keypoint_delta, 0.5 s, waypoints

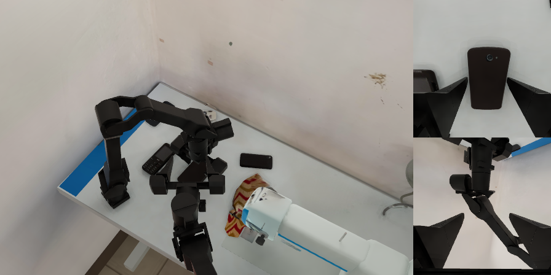R -42 880 544, 2 -1 100, -100 6 2, 86. L -22 1109 654, 0 100 1, 80 0 -61, 74. Camera 1133, 0 82 57, 100 0 0

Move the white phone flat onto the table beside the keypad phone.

R500500500495501500504500500 L499462506504501497500501507
